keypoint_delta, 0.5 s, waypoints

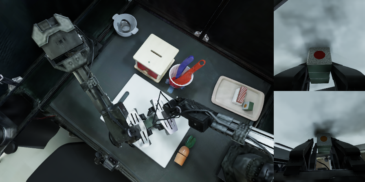R 57 674 31, -35 93 -15, 42 1 -91, 46. L 34 672 15, 34 92 17, -41 -1 91, 35. Camera 703, -2 97 24, 100 2 0

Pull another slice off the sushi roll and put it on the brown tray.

R509502499520501455482499540 L499500500515500469486500533
